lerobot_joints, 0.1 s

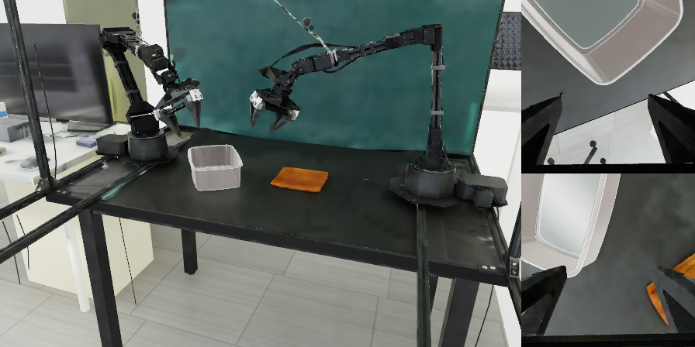R joints 3 7 10 -1 42 46, -16 32 173, -1 52 -85, 72 -59 -36, 62. L joints -32 -39 53 12 49 -128, -106 234 169, -12 -48 -87, 5 -88 48, 63. Camera -1180 -363 522, 87 30 -38, 33 -95 0
{"right_j1.pos": 2.5, "right_j2.pos": 7.0, "right_j3.pos": 9.9, "right_j4.pos": -1.2, "right_j5.pos": 41.6, "right_j6.pos": 46.4, "right_grip.pos": 99, "left_j1.pos": -31.9, "left_j2.pos": -38.8, "left_j3.pos": 52.7, "left_j4.pos": 11.6, "left_j5.pos": 48.8, "left_j6.pos": -128.0, "left_grip.pos": 100}

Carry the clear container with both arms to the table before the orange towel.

{"right_j1.pos": 3.3, "right_j2.pos": 12.3, "right_j3.pos": 2.0, "right_j4.pos": -1.9, "right_j5.pos": 47.3, "right_j6.pos": 50.4, "right_grip.pos": 99, "left_j1.pos": -35.1, "left_j2.pos": -32.4, "left_j3.pos": 48.4, "left_j4.pos": 13.1, "left_j5.pos": 55.0, "left_j6.pos": -138.8, "left_grip.pos": 100}
